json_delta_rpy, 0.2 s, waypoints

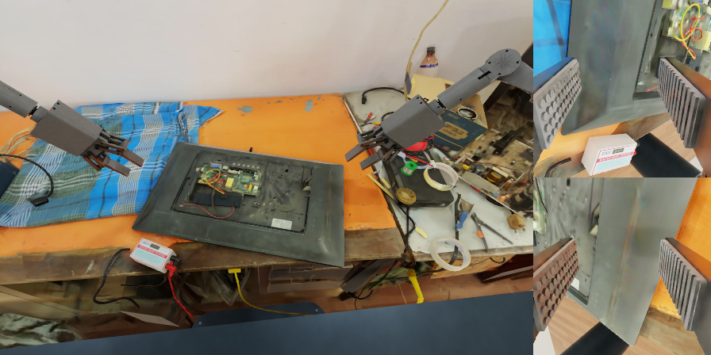R 473 -288 134, 3 59 -81, -3 -81 -59, 52. L 511 297 129, -6 -59 -81, -3 -81 59, 51. Base. Head -6 53. Camera 61 -5 634, 60 -6 -80, -10 -100 1

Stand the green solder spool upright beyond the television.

{"right": {"position": {"x": 3.4, "y": -16.7, "z": -2.7}, "rotation": {"roll": -1.7, "pitch": -3.4, "yaw": 3.1}, "grip": 0.66}, "left": {"position": {"x": 0.5, "y": 0.4, "z": -0.6}, "rotation": {"roll": 0.0, "pitch": 0.1, "yaw": 0.0}, "grip": 0.66}, "base": {"forward": -0.5, "left": -0.4, "turn_left": 0.0}, "head": {"pan": 0.0, "tilt": -0.3}}
